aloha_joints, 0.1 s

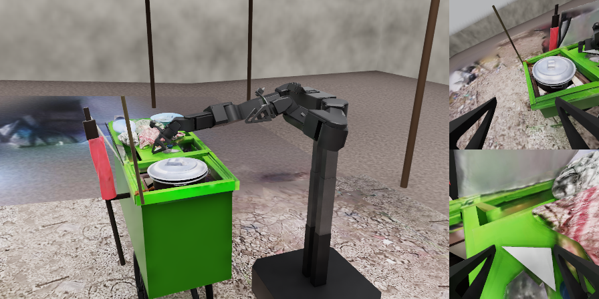R joints -77 4 60 -25 -59 -40 48, 757 -207 24, 62 -24 -75, -37 -93 0, 99. L joints 91 -55 -81 138 38 62 -81, 426 219 249, 93 0 -37, -13 -94 -31, 99. Camera 1081 1683 702, -32 -88 -34, -94 35 0
[1.591, -0.960, -1.419, 2.403, 0.662, 1.084, -1.415, 0.99, -1.341, 0.068, 1.048, -0.445, -1.024, -0.690, 0.839, 0.99]

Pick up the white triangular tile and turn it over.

[1.591, -0.960, -1.419, 2.403, 0.662, 1.084, -1.415, 0.99, -1.348, 0.058, 1.044, -0.408, -1.027, -0.665, 0.836, 1.00]
